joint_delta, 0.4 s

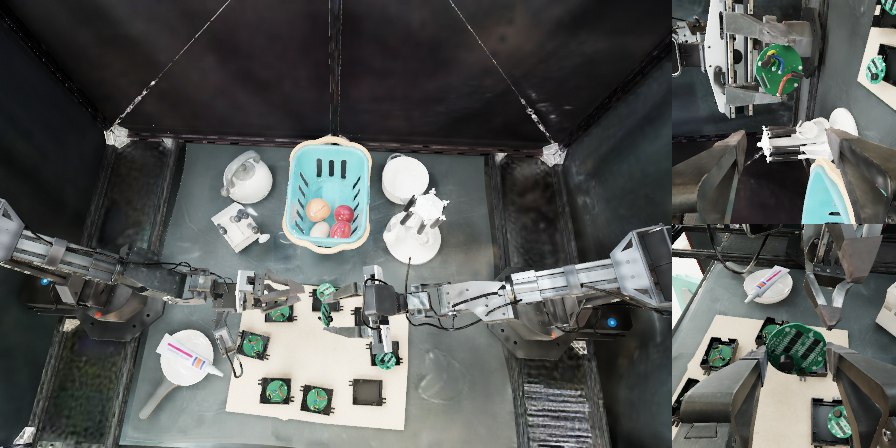R joints 7 -8 45 0 -16 -2, -52 -10 208, -11 93 -34, 99 13 3, 41. L joints -6 -12 59 -9 -37 94, -16 50 212, -1 -99 -16, -8 16 -98, 57. Camera -149 -20 959, 34 1 -94, 4 -100 1

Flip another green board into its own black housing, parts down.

R493544545493304518489 L443557522432345556501
